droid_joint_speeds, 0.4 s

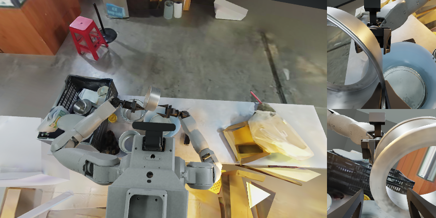R joints -12 -26 30 90 -34 30 61, 507 13 279, 1 95 32, 93 -13 35, 56. L joints 30 61 -46 -106 33 -10 56, 490 125 304, -3 -93 -36, -93 15 -33, 4. Camera -128 -48 1467, 47 2 -88, 5 -100 1

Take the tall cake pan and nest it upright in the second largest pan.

[0.09, -0.38, -0.12, 0.44, 0.14, -0.42, -0.07, 0.22, 0.14, 0.10, -0.06, -0.02, -0.32, 0.23, 0.16, 1.00]
